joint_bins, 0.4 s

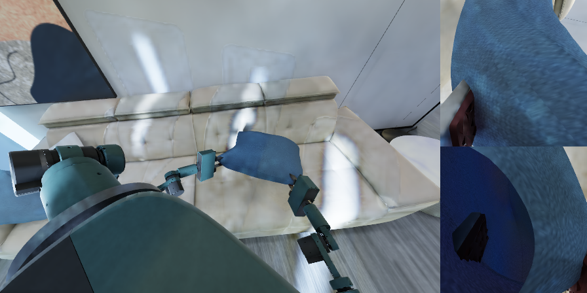R joints 121 -108 43 54 -17 -14 -55, 605 46 380, 70 64 -32, -35 -9 -93, 32. L joints -60 -78 107 -123 10 14 -112, 501 360 379, 90 -29 -33, 37 10 92, 32. Base. Head 40 49. Camera 150 38 1015, 49 47 -74, 64 -77 -7

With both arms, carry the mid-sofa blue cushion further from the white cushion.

136 140 120 129 143 131 130 0 117 117 136 133 134 137 131 0 128 128 128 128 128
